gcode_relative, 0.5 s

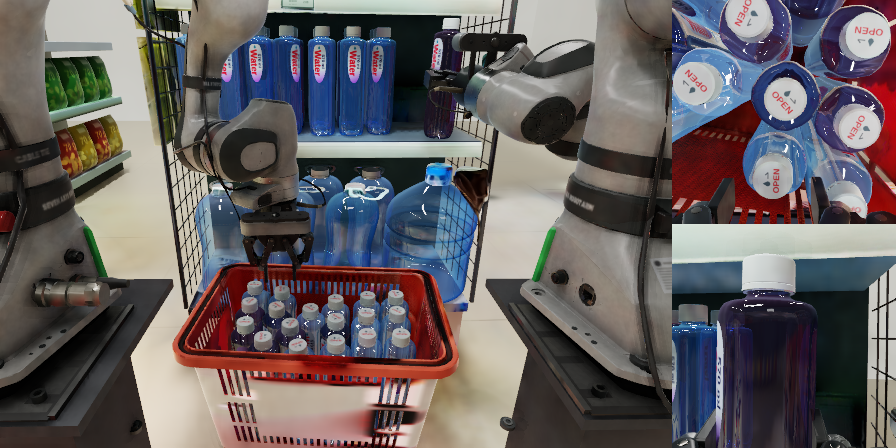R 497 -252 684, 98 16 12, 17 -99 -1, 58. L 343 90 293, -1 0 -100, -9 100 0, 54. Camera -424 -1 735, 92 -3 -39, -3 -100 1

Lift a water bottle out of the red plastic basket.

T1 G91 G1 X88.2 Y-26.0 Z0.3 A0.0 B0.2 C-10.9 S17.7
T2 G91 G1 X-0.3 Y-0.3 Z-18.7 A0.0 B0.0 C0.0 S53.3
